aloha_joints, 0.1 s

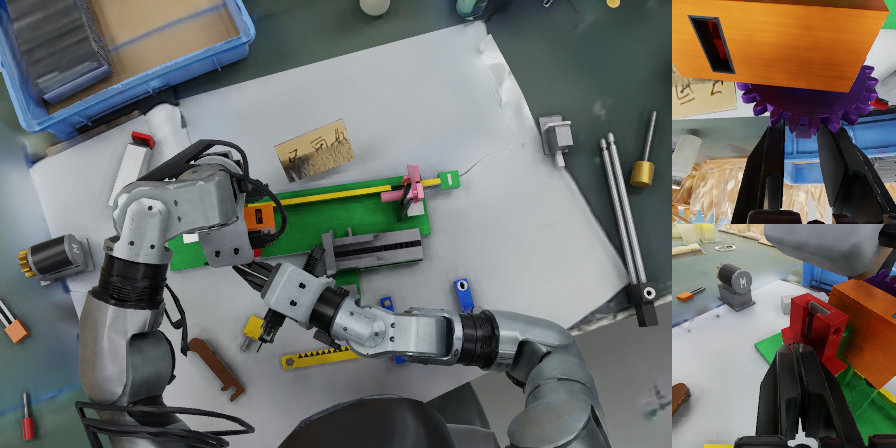R joints -35 -21 53 -23 31 25 -20, 262 86 96, 68 71 -21, 72 -69 0, 0. L joints -88 36 -45 32 49 -65 -73, 374 71 118, 40 -7 -91, 15 99 0, 20. Camera 155 4 824, 17 -5 -98, -30 -95 0
[-1.538, 0.630, -0.787, 0.558, 0.852, -1.138, -1.280, 0.24, -0.617, -0.372, 0.928, -0.410, 0.541, 0.433, -0.358, 0.00]

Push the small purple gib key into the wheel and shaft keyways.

[-1.592, 0.615, -0.790, 0.622, 0.831, -1.169, -1.291, 0.73, -0.594, -0.373, 0.958, -0.446, 0.522, 0.441, -0.402, 0.00]
